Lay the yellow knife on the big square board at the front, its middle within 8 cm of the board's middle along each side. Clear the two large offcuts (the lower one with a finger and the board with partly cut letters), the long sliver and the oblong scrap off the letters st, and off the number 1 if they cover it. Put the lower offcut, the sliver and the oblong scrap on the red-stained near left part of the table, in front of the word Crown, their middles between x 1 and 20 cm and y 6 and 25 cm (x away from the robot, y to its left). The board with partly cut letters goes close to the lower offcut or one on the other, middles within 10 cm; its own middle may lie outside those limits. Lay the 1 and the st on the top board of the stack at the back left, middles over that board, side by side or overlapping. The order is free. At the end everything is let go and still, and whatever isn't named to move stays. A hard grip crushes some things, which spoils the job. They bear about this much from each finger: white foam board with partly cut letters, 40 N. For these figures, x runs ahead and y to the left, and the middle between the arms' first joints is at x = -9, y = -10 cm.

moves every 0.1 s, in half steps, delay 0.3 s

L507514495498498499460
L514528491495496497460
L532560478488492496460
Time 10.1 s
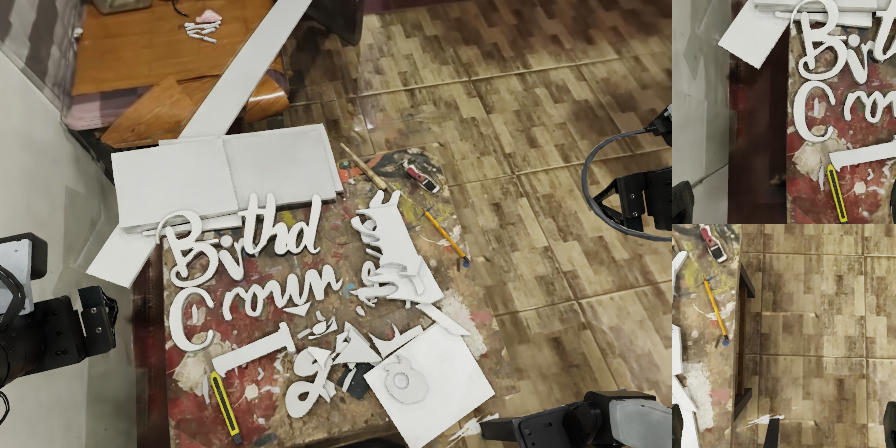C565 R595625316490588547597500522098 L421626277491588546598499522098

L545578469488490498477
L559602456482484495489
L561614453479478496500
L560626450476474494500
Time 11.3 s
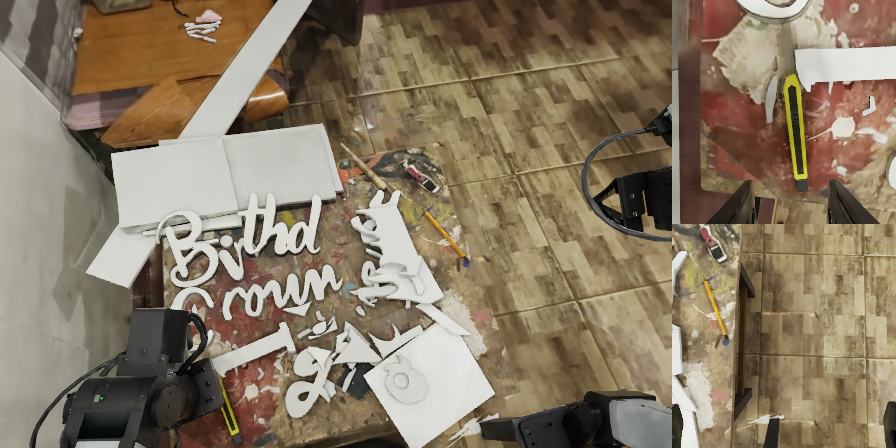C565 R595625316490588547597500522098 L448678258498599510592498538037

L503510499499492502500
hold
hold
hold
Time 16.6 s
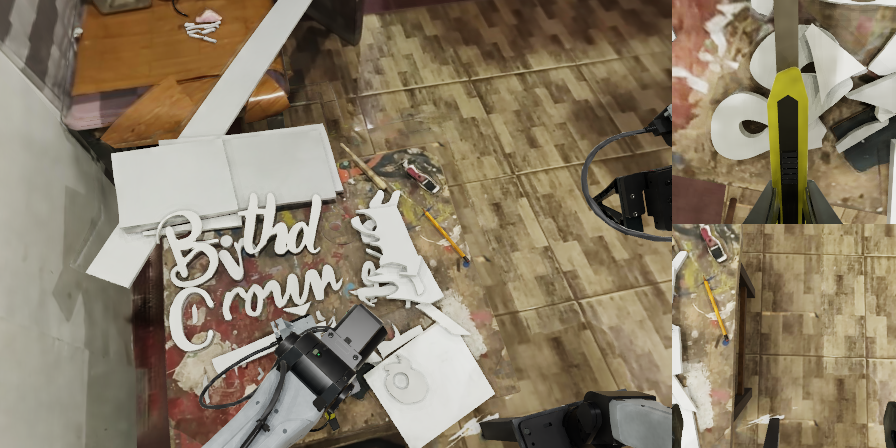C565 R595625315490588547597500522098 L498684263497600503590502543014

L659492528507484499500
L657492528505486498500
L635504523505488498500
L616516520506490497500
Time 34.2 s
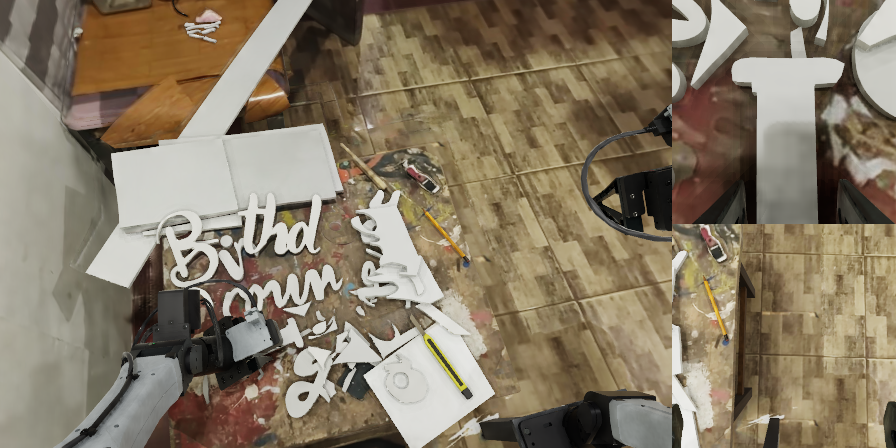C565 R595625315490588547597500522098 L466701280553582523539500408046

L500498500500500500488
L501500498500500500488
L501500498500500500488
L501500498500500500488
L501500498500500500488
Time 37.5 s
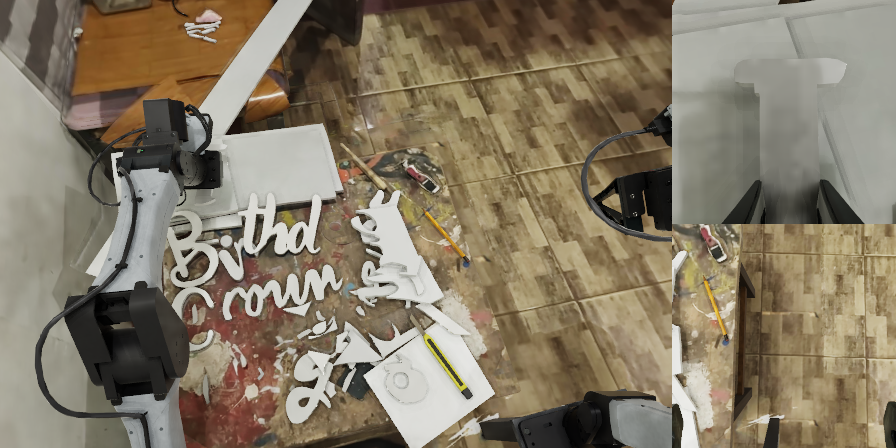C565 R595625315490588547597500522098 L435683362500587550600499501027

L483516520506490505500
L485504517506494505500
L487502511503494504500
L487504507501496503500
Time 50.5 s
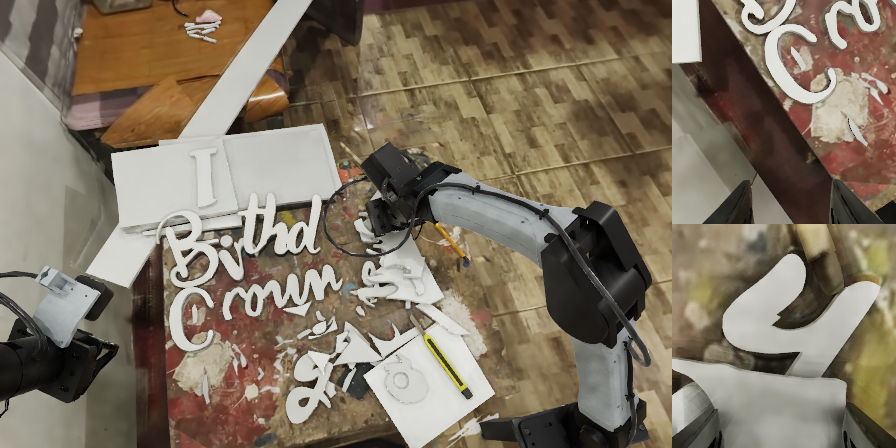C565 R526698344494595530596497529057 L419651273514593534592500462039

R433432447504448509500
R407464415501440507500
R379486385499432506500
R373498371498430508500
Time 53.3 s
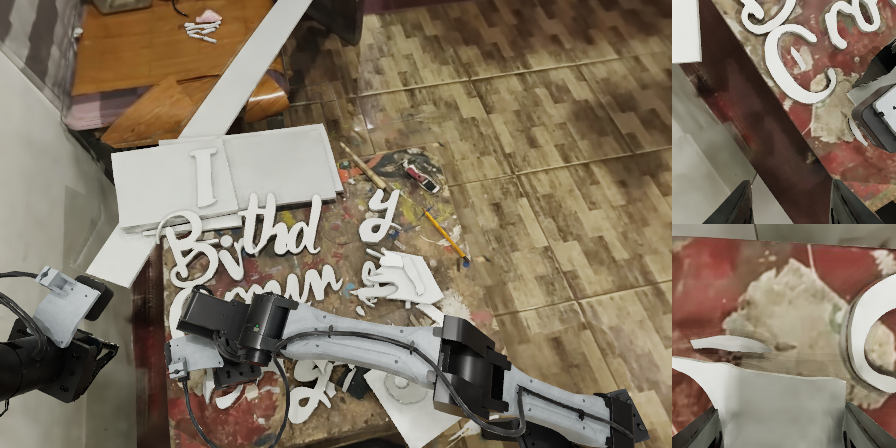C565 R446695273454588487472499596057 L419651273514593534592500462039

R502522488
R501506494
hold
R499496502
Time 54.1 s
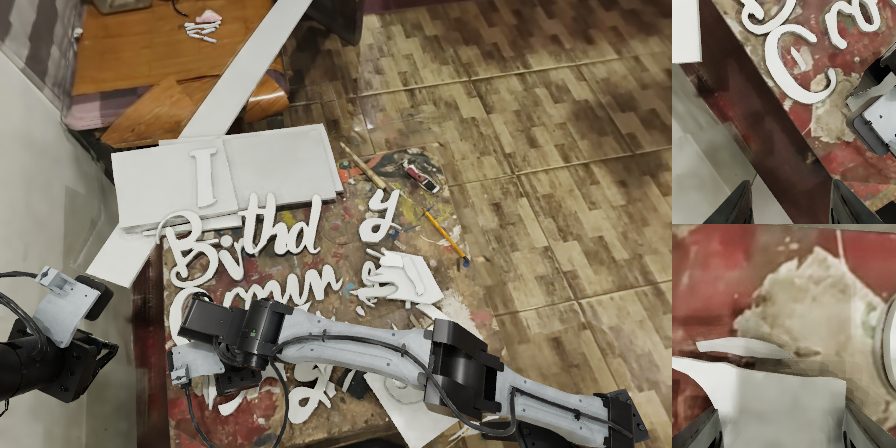C565 R446700270456588484470503595057 L419651273514593534592500462039

R501498503503500499514 L500500500500500500540
R501498503501500498511 L500500500500500500540
R499486502502500501506 L500500500500500500524
R494476503 L500500500500500500505
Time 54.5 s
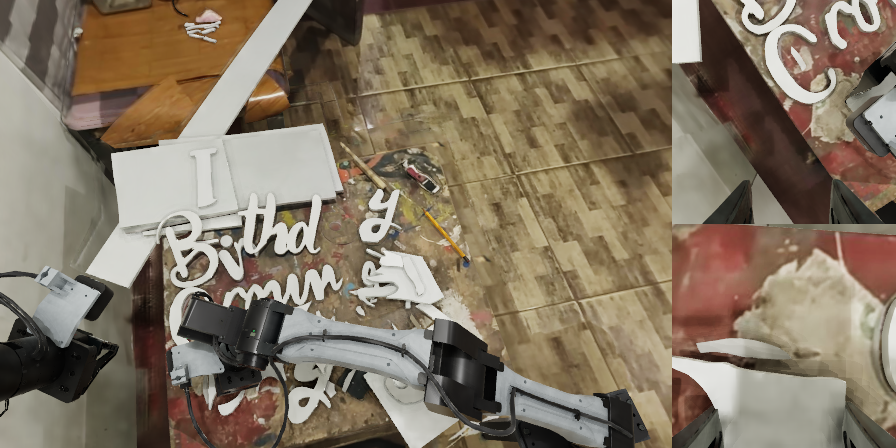C565 R446700270456588484470503595062 L419651273514593534592500462060

R496454503502506501500
R495430504502512501500
R511422508502526501500
R528426512501538498500
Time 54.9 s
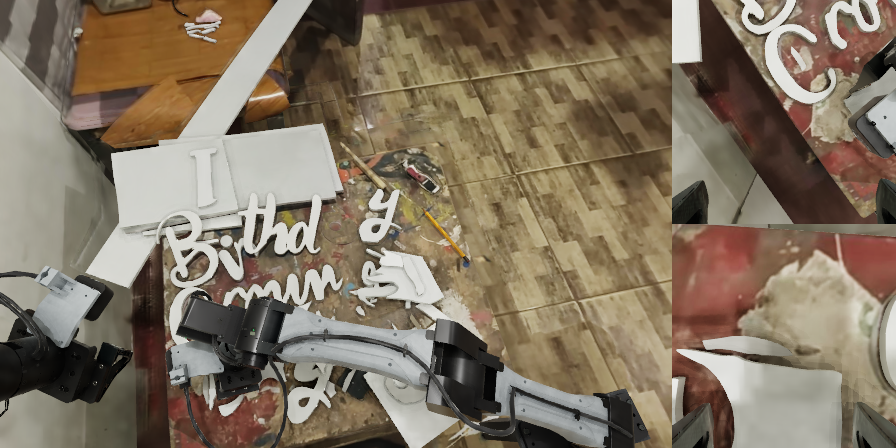C565 R447696270457589483470503595069 L419651273514593534592500462083

R582432525500546496500
R610410539503550504500
R641402551503556506500 L513504505500506500500
R650412562504560505500 L526508511501510498500
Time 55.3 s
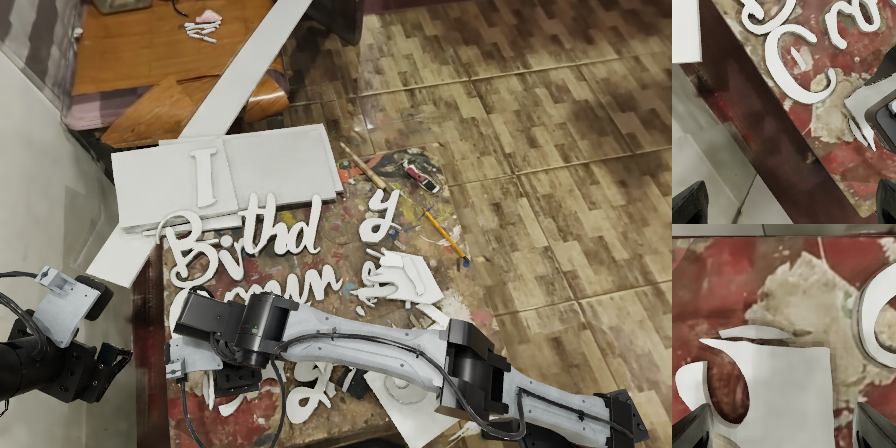C565 R452692271459590488482505598069 L419651273514593534592500462083

R659436571504562502500 L560518524499522497500
R659454571503562499500 L587528536500534496500
R660458565503562499500 L618542546498544495500
R658452564504562500500 L634556545495548493500
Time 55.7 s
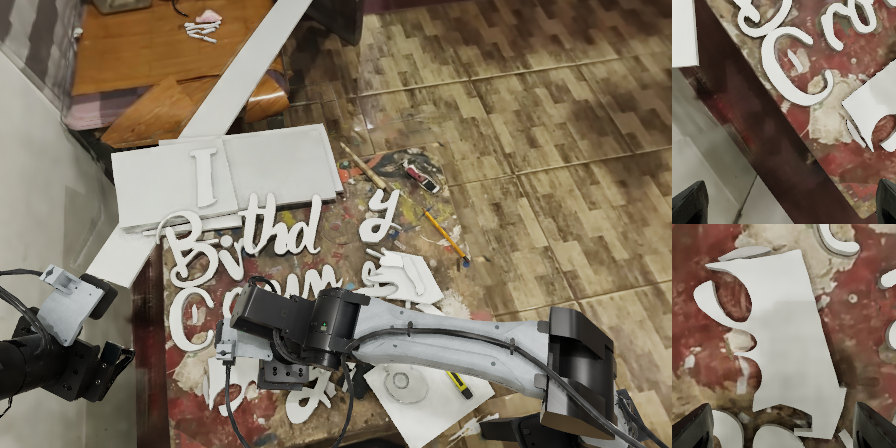C565 R475679276456590499506504600069 L422651275515593534590500457083

R658450564505562503500 L644562548491552491500
R660452565505562503500 L643564545489552490500
R666460562503562499500 L643562545489552490500
R666464557504560497500 L643556545494552490500
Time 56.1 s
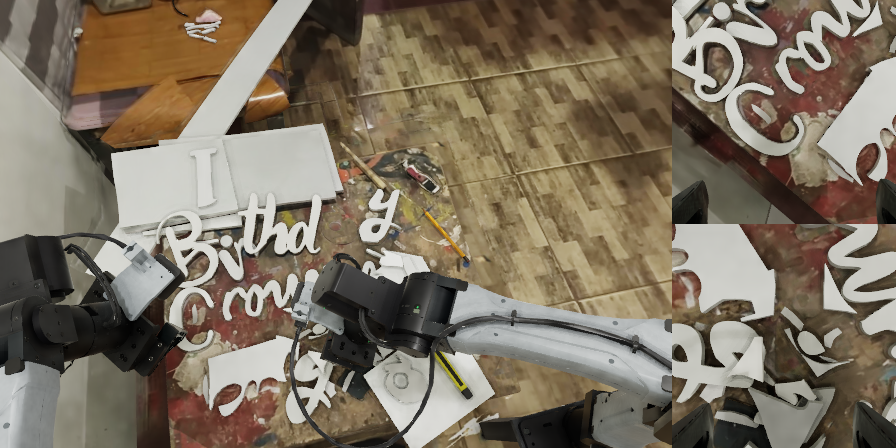C565 R501673285459590511534504594069 L442655286525592530574502433083

R666466555504558497500 L644544552498552490500
R666468553504558497500 L644534557501554489500
R666470553504556497500 L646532558501558489500
R666472550505556496500 L646536558503560490500
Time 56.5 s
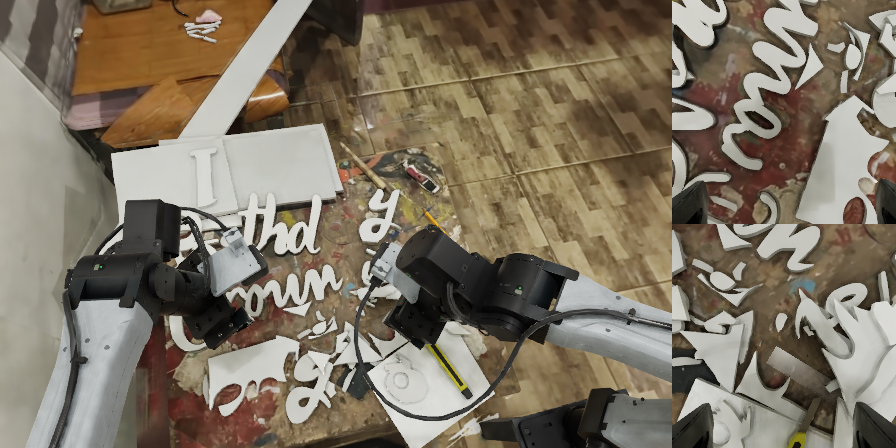C565 R525667293464591521558504582069 L463665293533593517554496416083

R663472546505552496500 L647536556503562490500
R662474544505550496500 L646536553503562490500
R658476539503546495500 L639536550501560489500
R649476535503540495500 L632536546501558489500
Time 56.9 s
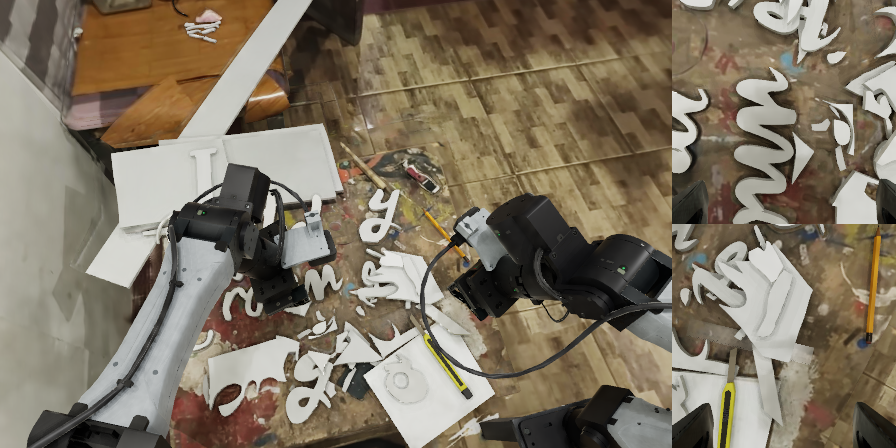C565 R556660303474591533583503556069 L489672306540592505523495403083

R620474529505532496500 L611530538503552490500
R599466527508524497500 L597526530503546490500
R567468519507514499500 L571518519503534490500
R547476513505510498500 L555516515505526491500
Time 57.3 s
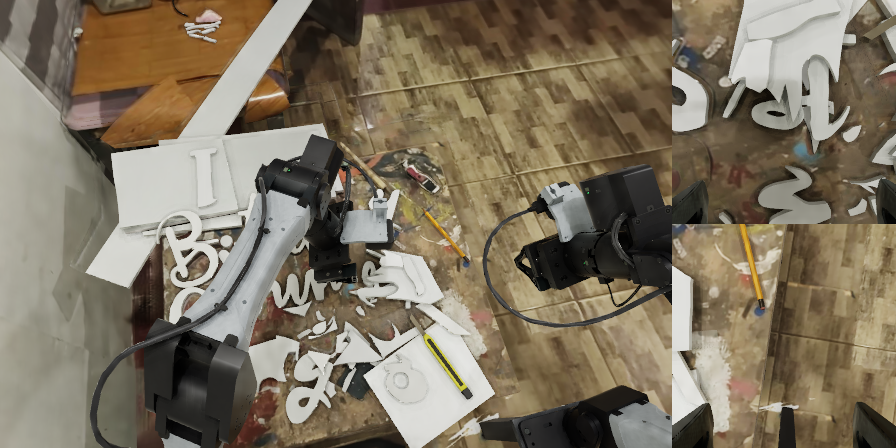C565 R579659309487592537595501532069 L508677314541591493498494400083

R524484506 L532512503502516492500
R512490502 L522510500501512494500
R507492499 L514508494498508495500
R506492501 L513510493497506496500
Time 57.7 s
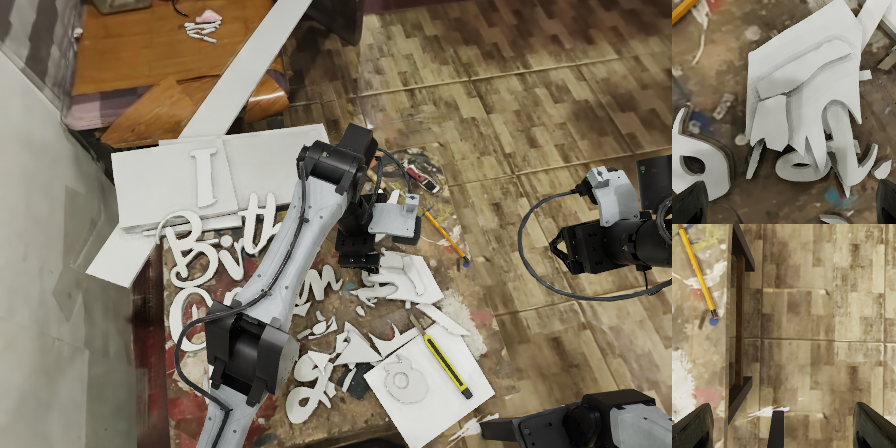C565 R591655312492591540598499522069 L518679318542590488482495402083

R506492501 L512514490495506497500
R506492501 L510514489495506497500
R504492500 L511512492497506496500
R504494500 L508508493
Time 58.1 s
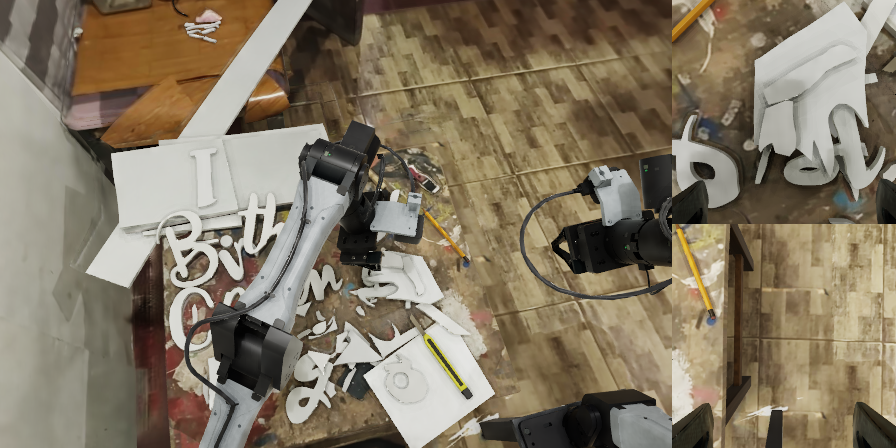C565 R591655312491591540597499522069 L519678319542590489480497402083

R503498499 L504504493
L500490496
L500482500
L500482500
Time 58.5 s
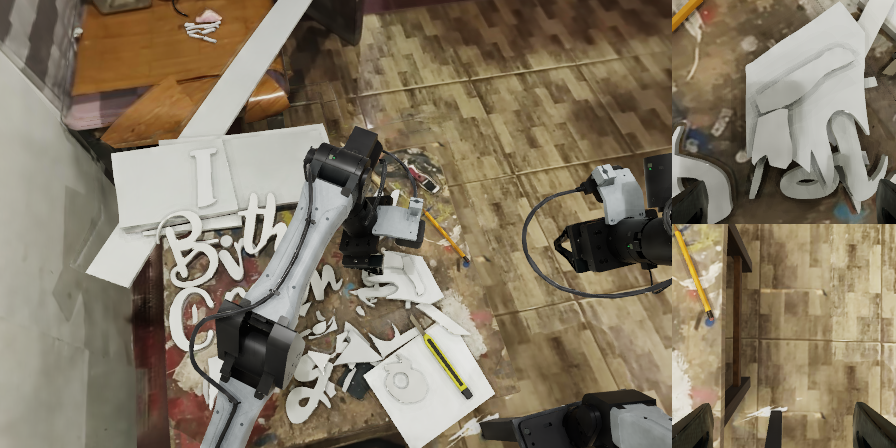C565 R592654312492591540598499522069 L520682317542589484478494403083

L500484500
L497484501
L499486502
L499490502
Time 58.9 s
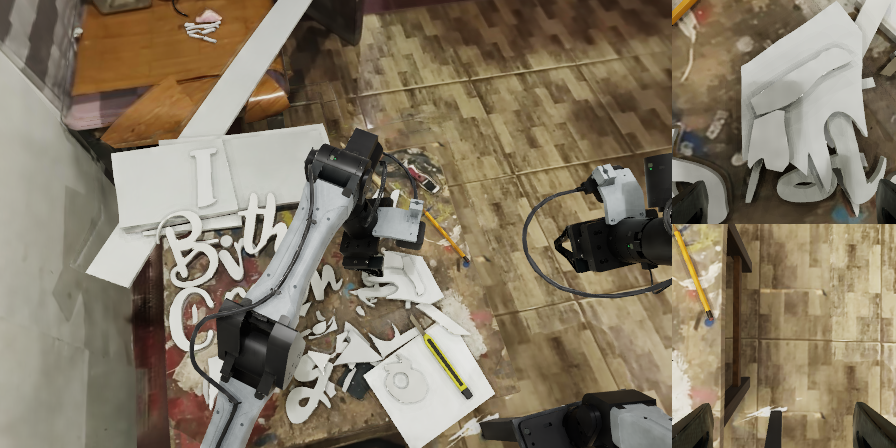C565 R592654312492591540598499522069 L520682317543589484478494403083

hold
hold
hold
hold
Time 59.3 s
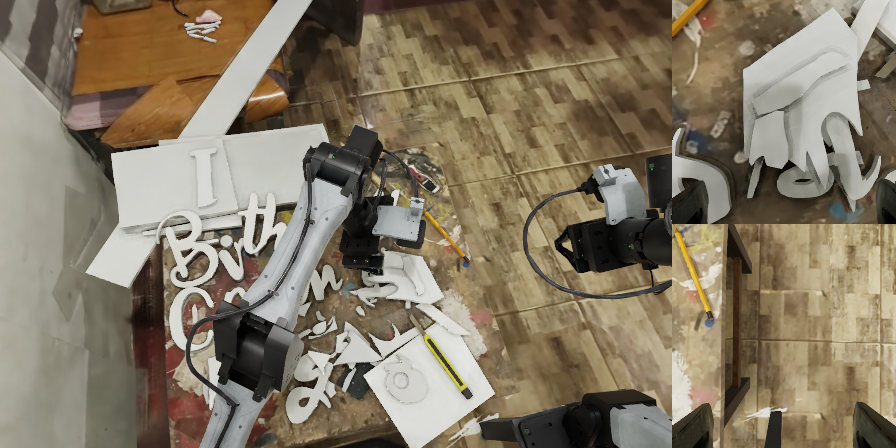C565 R592654312492591541598499522069 L520680317543589486477495403083

hold
L504514500
L509526500
L517546498497502501500
L523560494496504500500
L525562491
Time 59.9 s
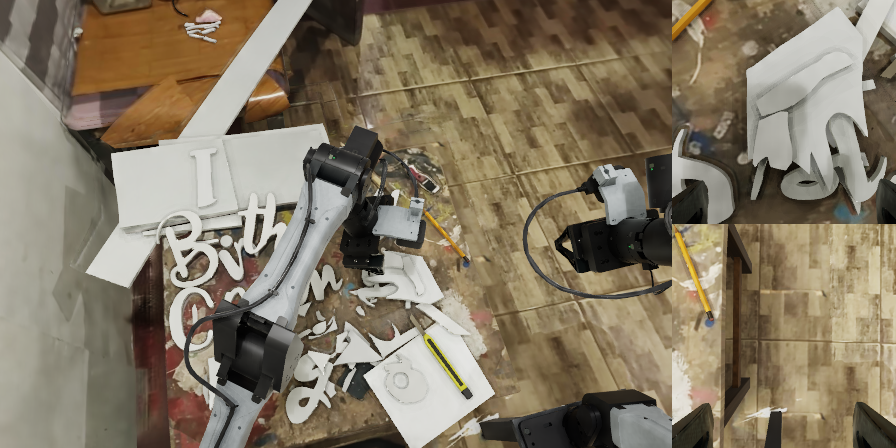C565 R592654312492591541598499522069 L521681318544589486477496403083

L522568484493502501500
L515556485492500503500
L514540487
L513530493
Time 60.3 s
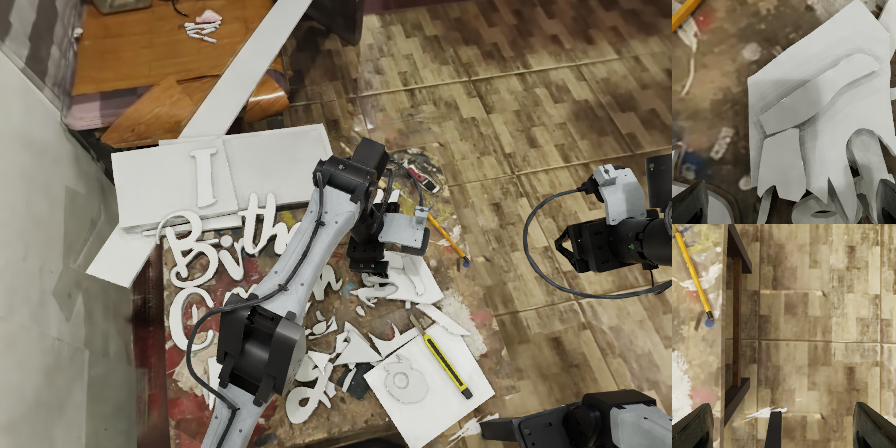C565 R592654312492591541598499522069 L525691318544589486475497403083

L509530491
L506524492
L504518493
L503514495
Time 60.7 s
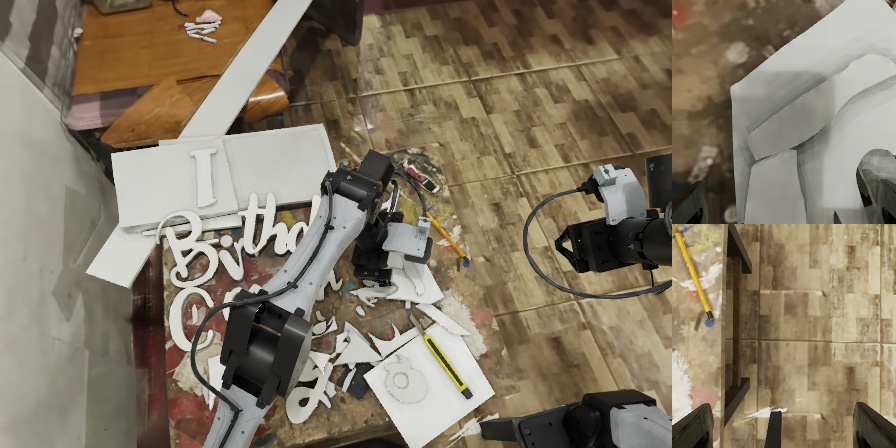C565 R592654312492591541598499522069 L526696317544589485474497403083

L502512496
L500512496
L502512496
L502510496
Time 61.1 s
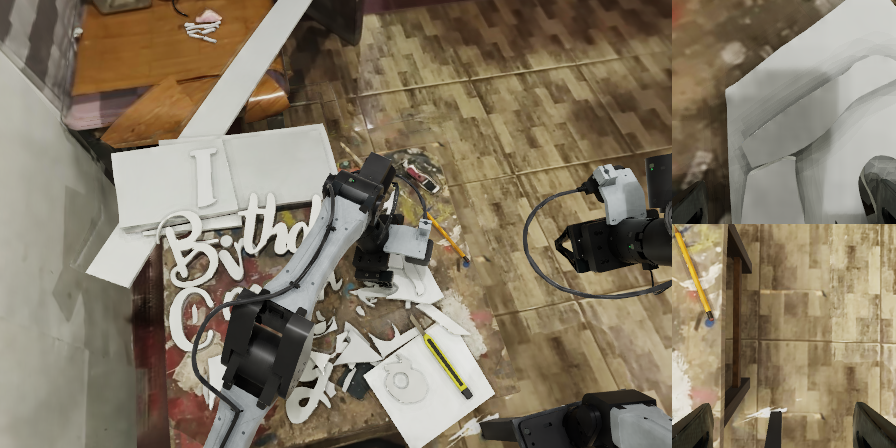C565 R592654312492591541598499522069 L526696317544589485474496403083

L502510496
L499510497
L498510499
L498510499
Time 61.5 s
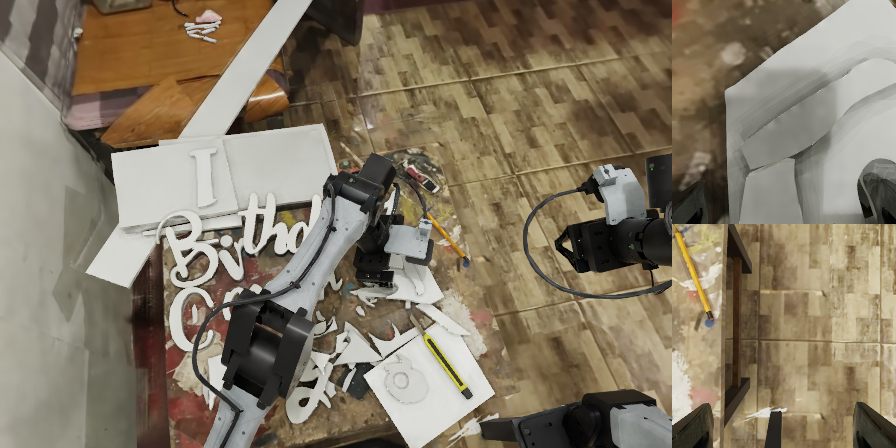C565 R592654312492591541598499522069 L527696316544589485475495403083

L498510499
L498510499
L498510499
L498508499
L498508499
L498504499
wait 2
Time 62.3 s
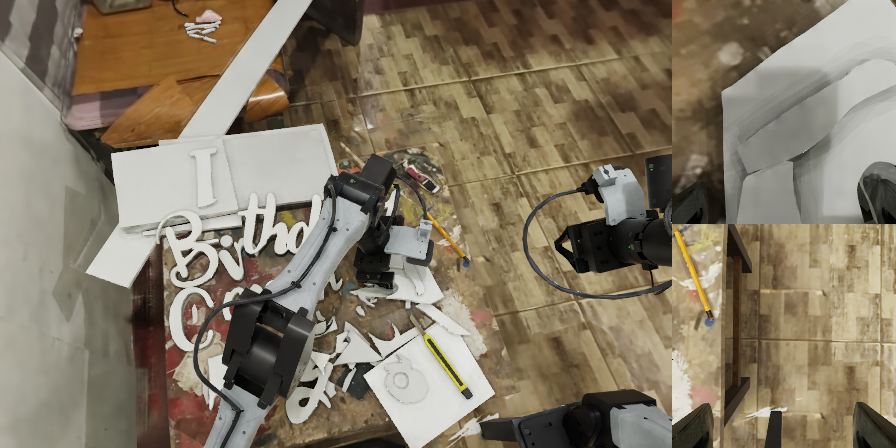C565 R592654312492591541598499522069 L527697316544589484475495403083

hold
L500500500500500500494
L500500500500500500494
L500500500501500498488
L499500502500500500488
L498496499500500500488
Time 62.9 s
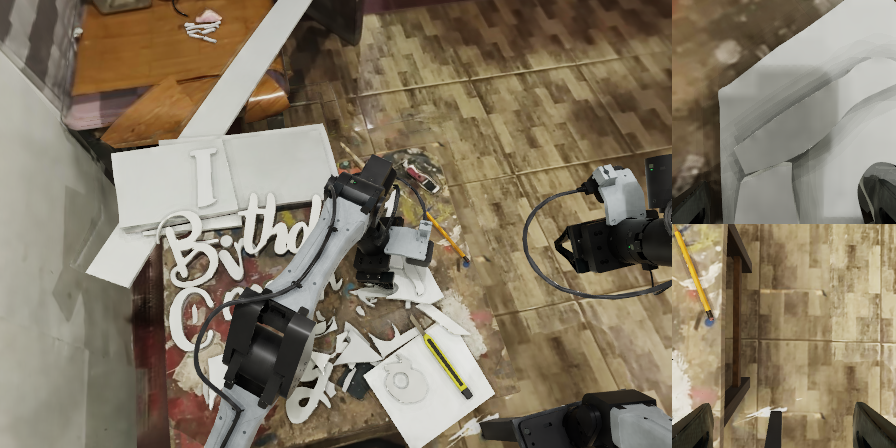C565 R592654312492591541598499522069 L527698316543589484475494403078

L498494504502500501488
L498494504502500501488
L498494504504500502488
L499494506504500500494
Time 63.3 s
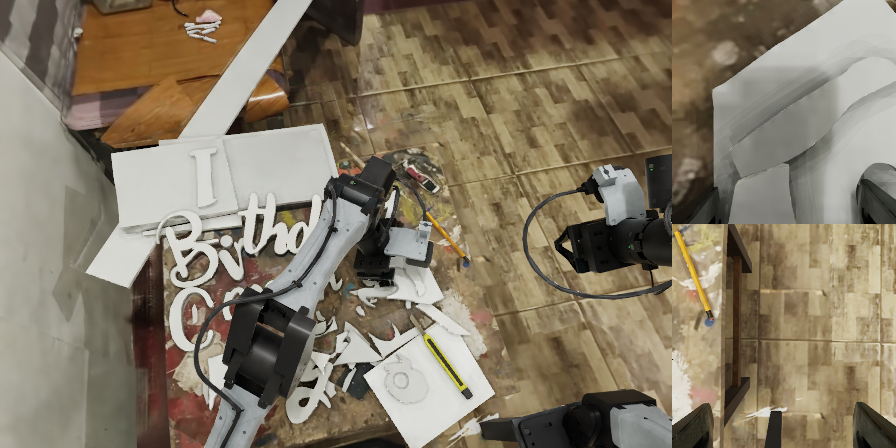C565 R592654312492591541598499522069 L527698316544588483475494403066

L498494504502500501494
L498486504502500501494
L501476507504500500504
L503456511
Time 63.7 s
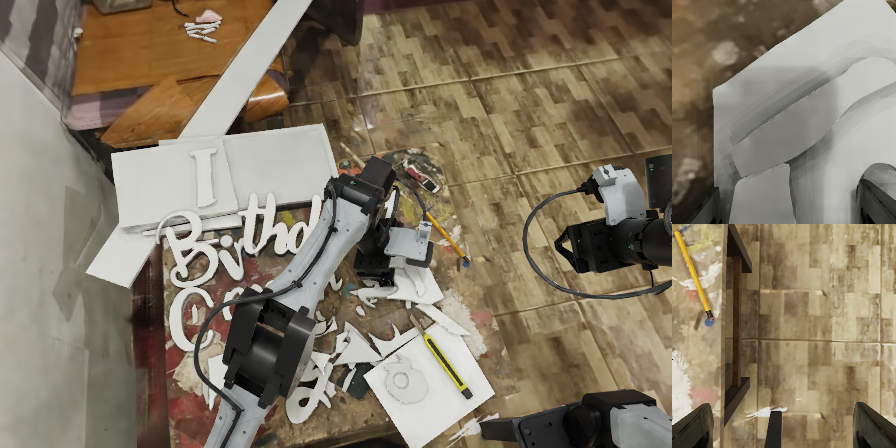C565 R592654312492591541598499522069 L527698316544588483475494403065

L503438511505498498500
L498426508505492498500
L489428499503486499500
L452440475502480501500
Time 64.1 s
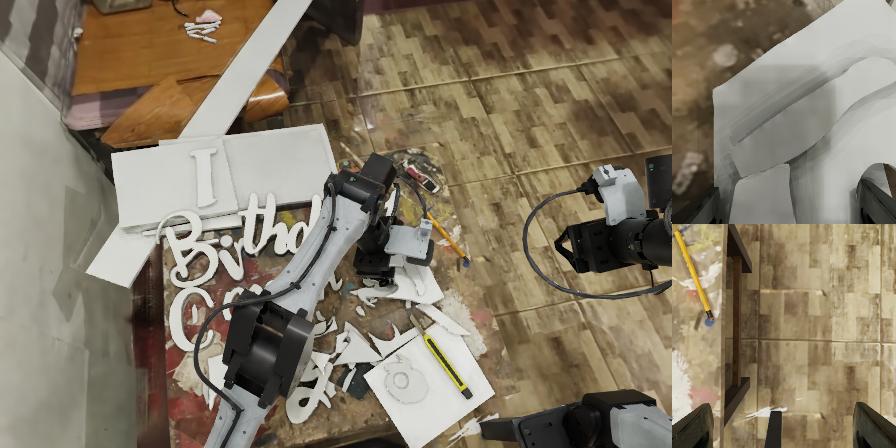C565 R592654312492591541598499522069 L527692316543589484475494403065

L418436455504478500500
L381442438505476498500
L361456434505472498500
L353478428504472500500
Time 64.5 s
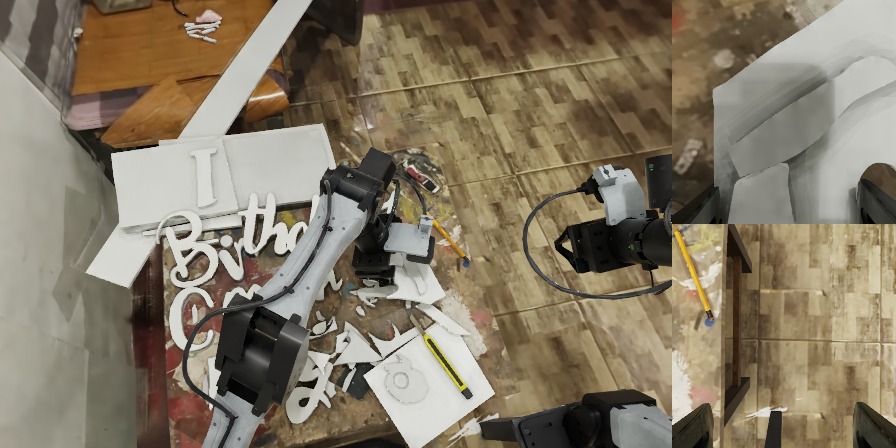C565 R592654312492591541598499522069 L522688310543589484481492402065

L356492421502474501500
L359494420502476501500
L360492423504478500500
L362492424506480501500
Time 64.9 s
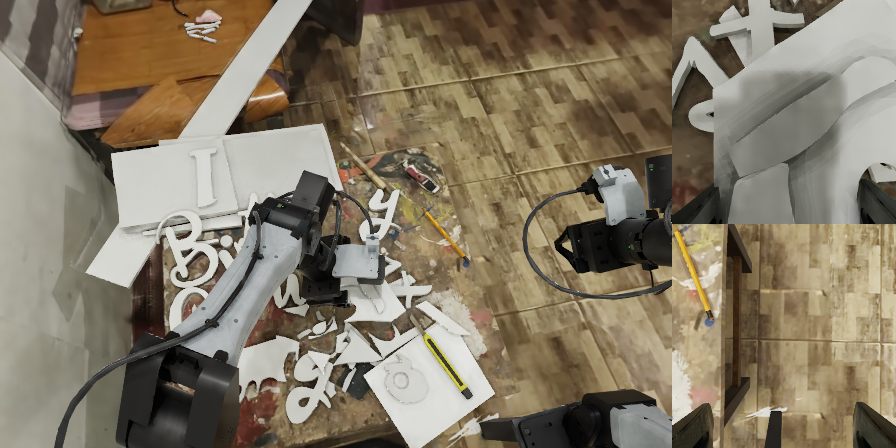C565 R592654312492591541598499522069 L498684299545589492497493400065

L362496424508482502500
L366498424508484502500
L367502422508486502500
L386510429508490502500
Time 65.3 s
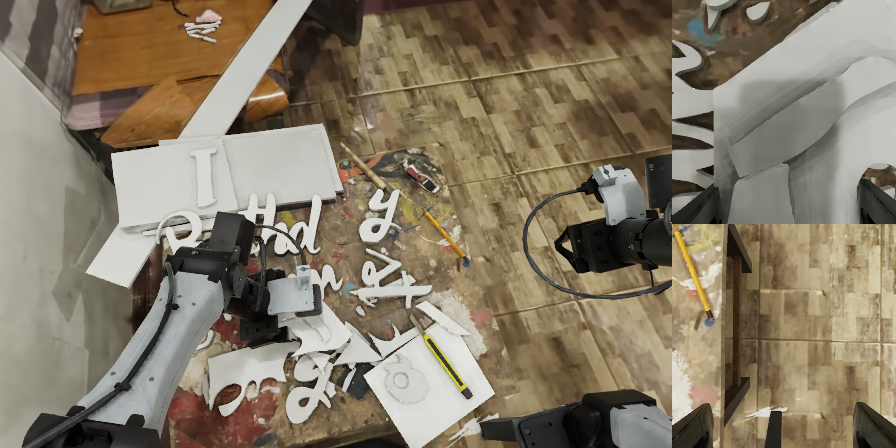C565 R592654312492591541598499522069 L474684285545589498514491401065

L404518437508494502500
L440538455505496503500
L465554468505498503500
L485556481
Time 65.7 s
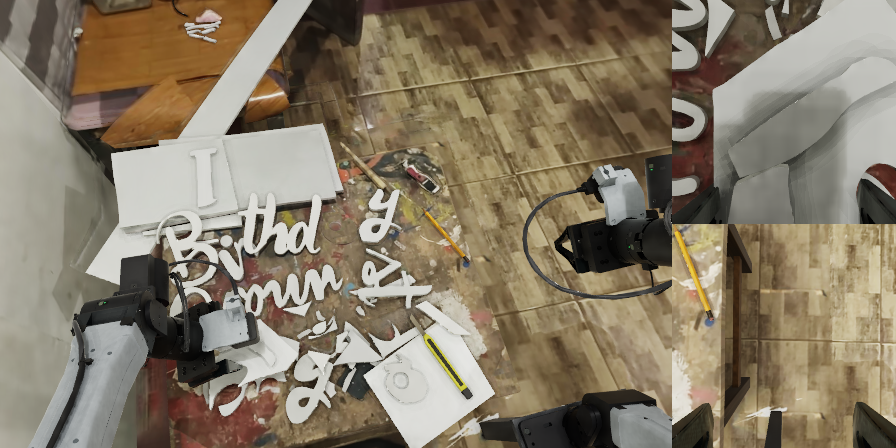C565 R592654312492591541598499522069 L455685276545589506526493404065

L492554485
L498546487
L498540486
L500524487
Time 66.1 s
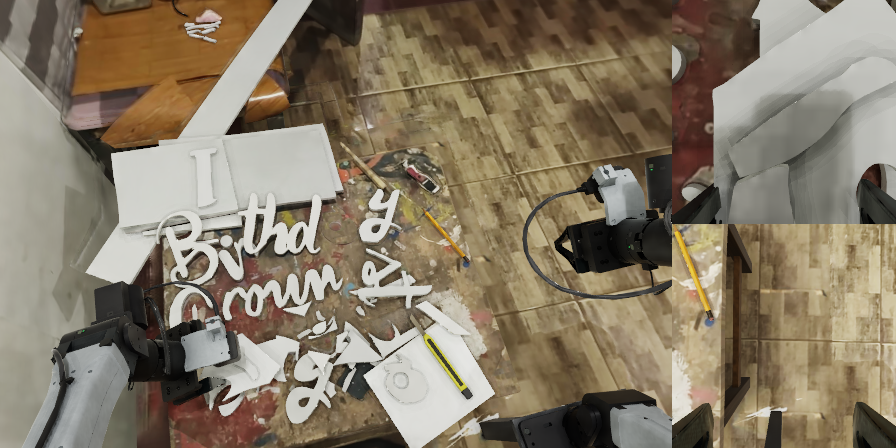C565 R592654312492591541598499522069 L448693272543590510529497404065

L499516488
L499510488
L498510490
L499510488
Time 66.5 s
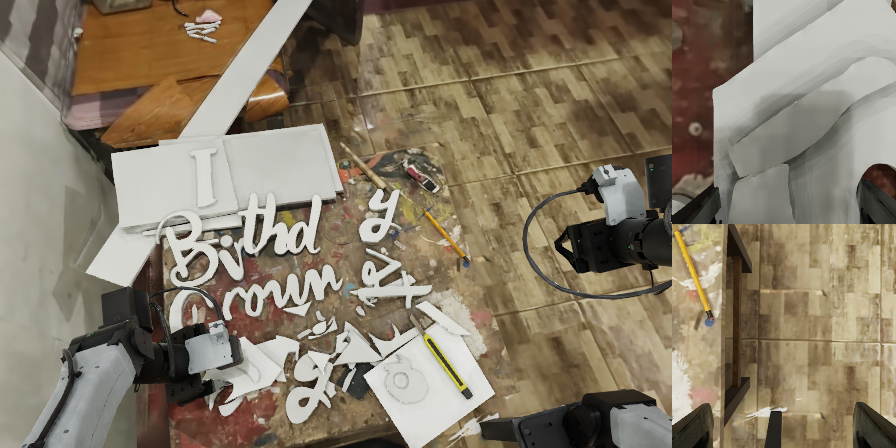C565 R592654312492591541598499522069 L449697272543590509528496404065

L498510490
L499508493
L499504497
hold
hold
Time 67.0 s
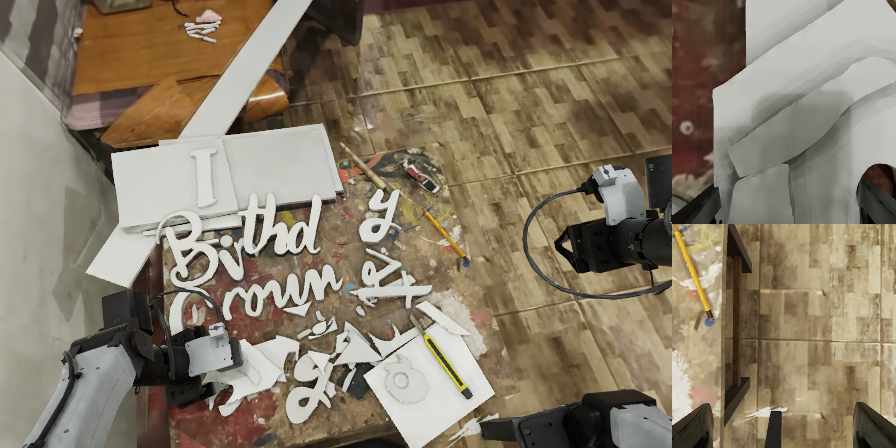C565 R592654312492591541598499522069 L448698271544590508528495404065

hold
hold
L501500498500498500521
L501498498500498500521
L499488502500498500512
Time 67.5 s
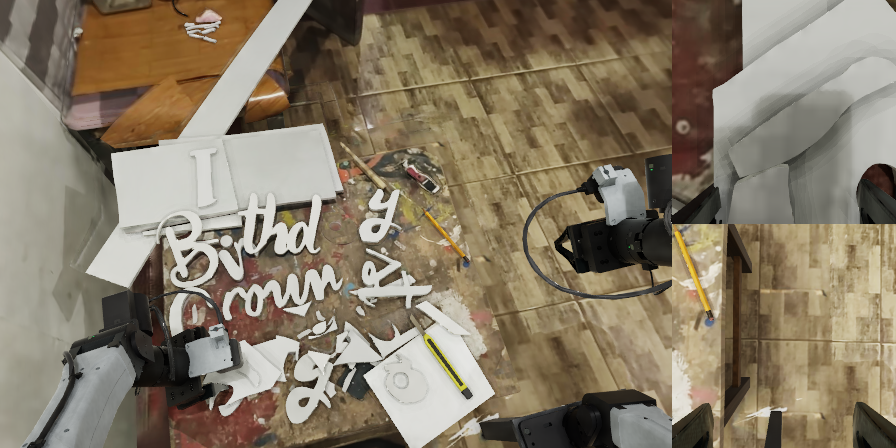C565 R592654312492591541598499522069 L448698271544590508528495404065

L499476506
L498456508
L497434514504500500500
L500416530511504501500
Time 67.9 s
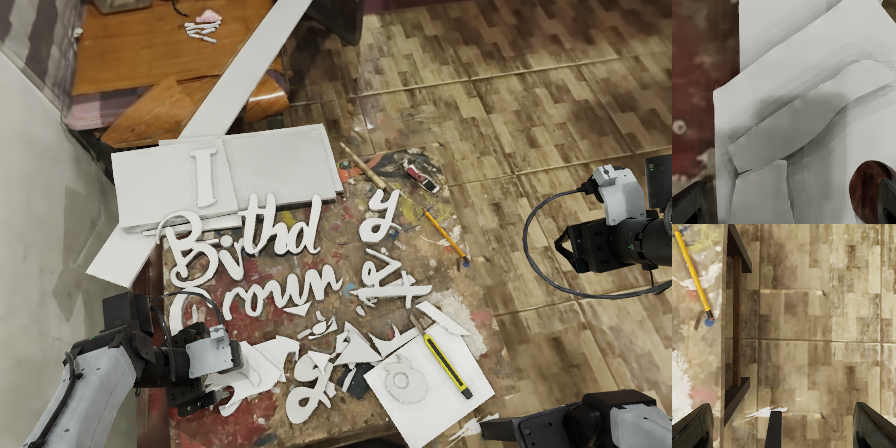C565 R592654312492591541598499522069 L449698270544589507528494404085

L508412536514508498500
L548428550515510497500
L588444564516512495500
L628456575512512490500
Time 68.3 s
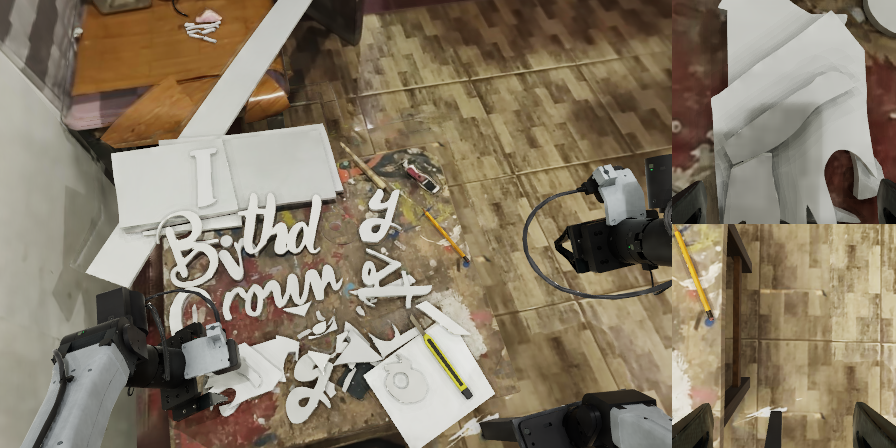C565 R592654312492591541598499522069 L449690269545589503527489404085

L644462584508508489500
L652470586503504486500
L654476580499502484500
L654476580498502483500
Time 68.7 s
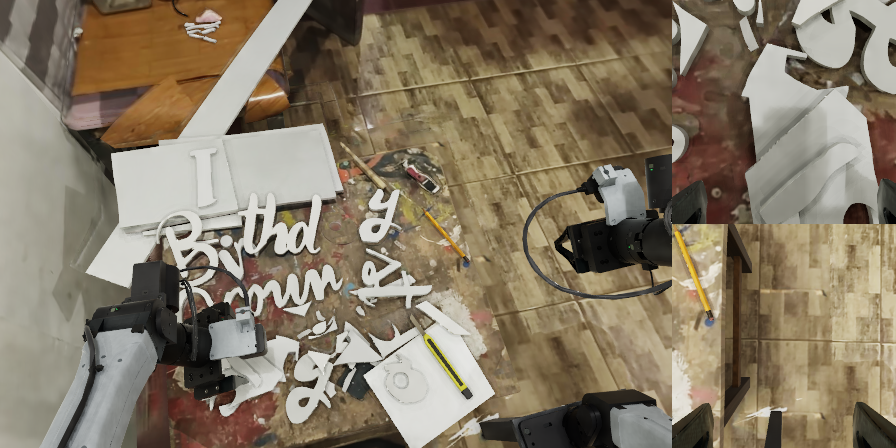C565 R592654312492591541598499522069 L466685278546589504514497401085

L655474579498504486500
L652472577498504486500
L647472572499506484500
L628474562500504487500
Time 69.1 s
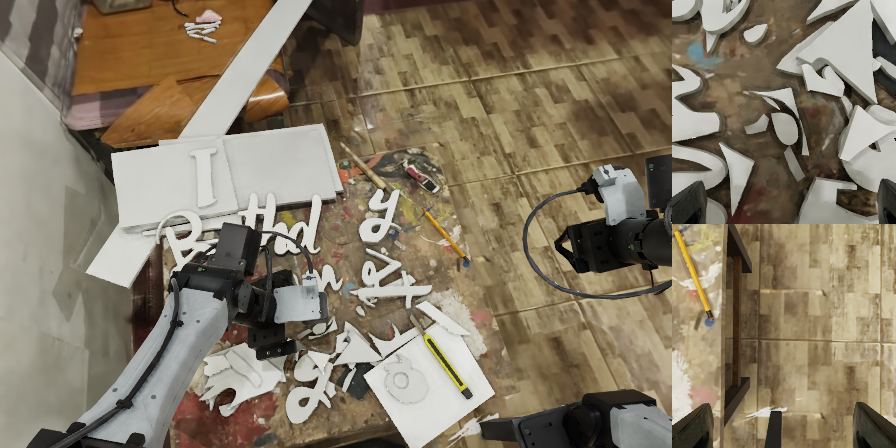C565 R592654312492591541598499522069 L486685289549587501508496400085

L611476551500504487500
L584476537499502488500
L565476527499502488500
L543478513499500493500
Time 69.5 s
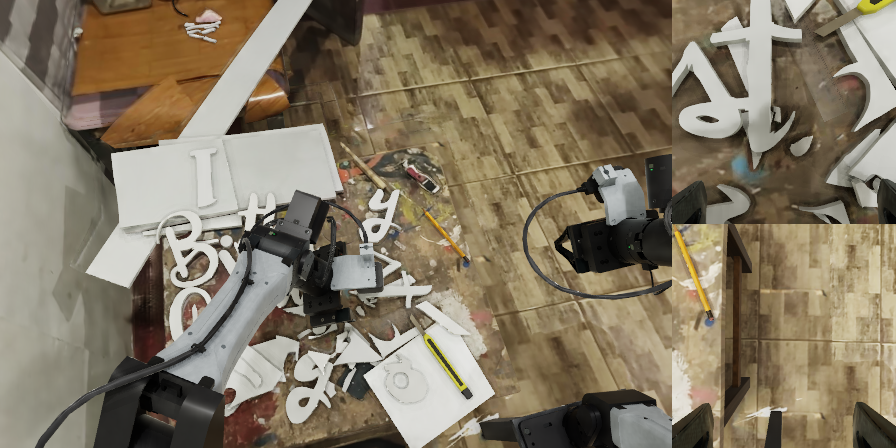C565 R592654312492591541598499522069 L509684301553585498502496400085

L531478505499500493500
L526480502499500493500
L523480503499502493500
L523480503499502493500
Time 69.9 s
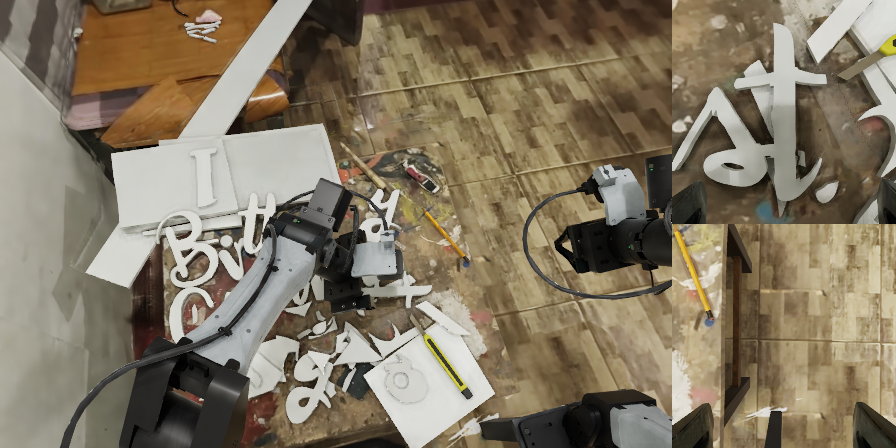C565 R592654312492591541598499522069 L514684304554584498502496400085

L523480503501502494500
L520484501
L513492498
L504494500
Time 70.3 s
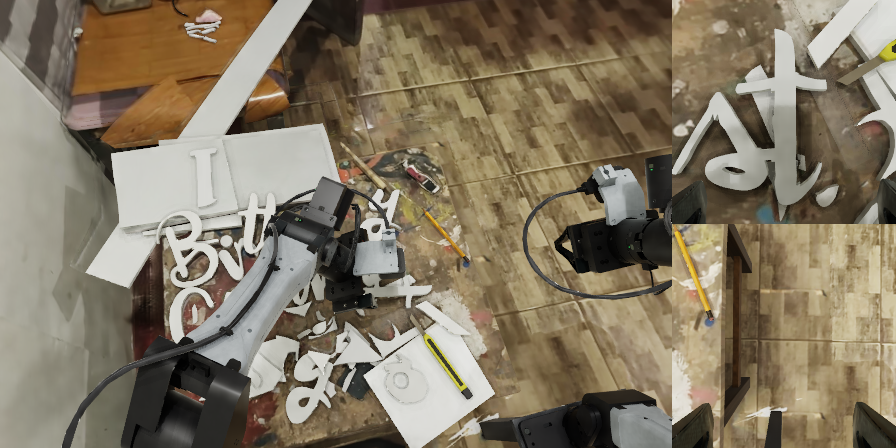C565 R592654312492591541598499522069 L515683304555583498502497400085

L502498501
hold
hold
hold
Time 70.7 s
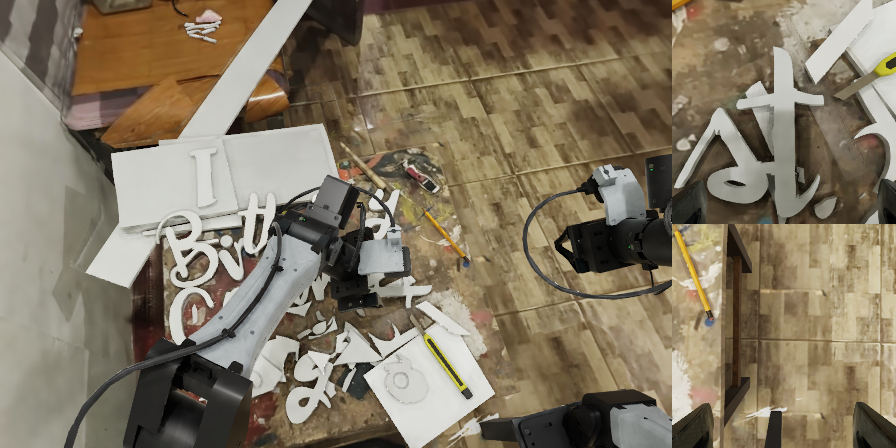C565 R592654312492591541598499522069 L517681304557582498501496400085

hold
L506512501497500501494
L515524501498500499494
L529544504496500498488
L543560504496502498488
L537566499494500499488
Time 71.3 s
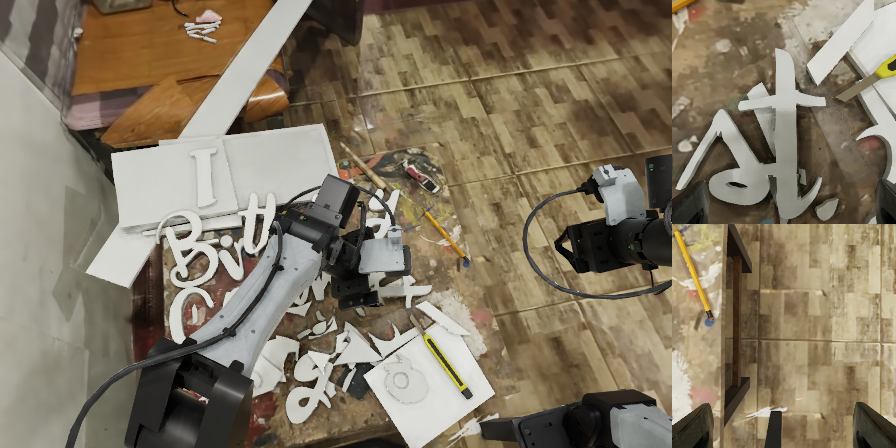C565 R592654312492591541598499522069 L518683304557582497501496400080

L528560499496500500488
L516542499498498499488
L509538496498498499488
L503536490497498501488
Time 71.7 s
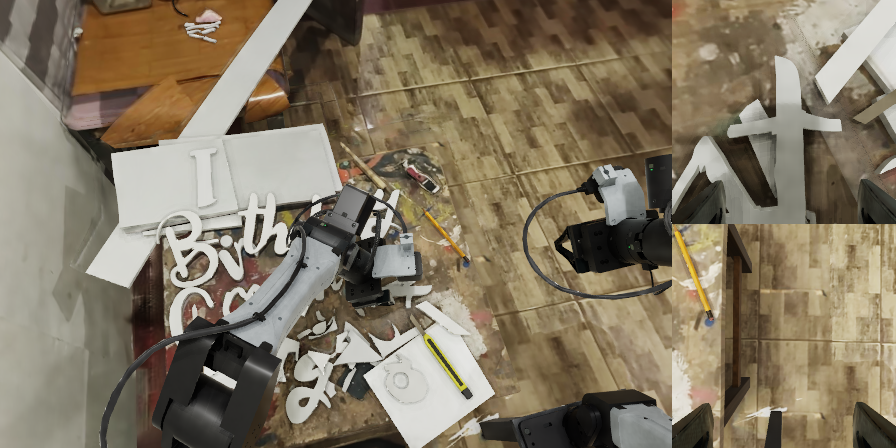C565 R592654312492591541598499522069 L525693305557582495500494400061

L499540484494500503488
L494536481494500503488
L493530483494500503488
L492522485495500502492
